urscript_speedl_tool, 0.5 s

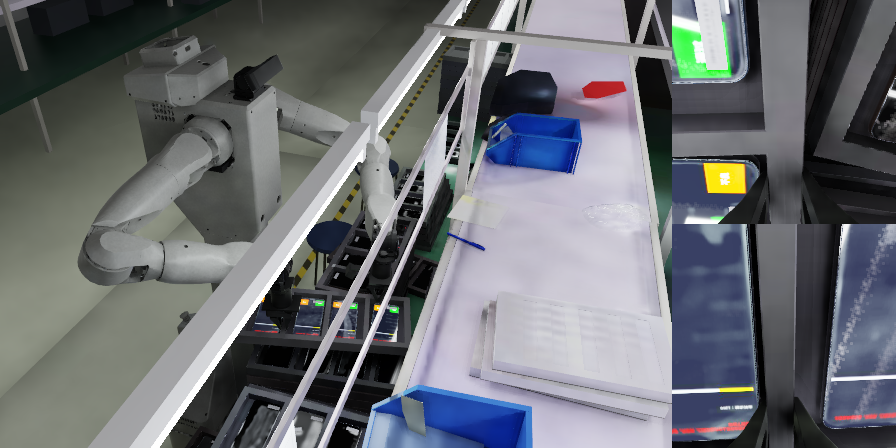R -148 1185 1222, 1 100 0, 100 -1 -8, 15. L 128 1197 1362, -6 100 0, 8 0 100, 20. Camera 1603, 0 56 83, 100 0 0

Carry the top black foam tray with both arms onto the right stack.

speedl(in_tool([-0.031, 0.020, 0.062, -0.01, 0.00, 0.15]), a=5) # right
rq_move(255) # right
speedl(in_tool([-0.045, -0.074, 0.059, -0.01, 0.00, 0.14]), a=5) # left
rq_move(255) # left
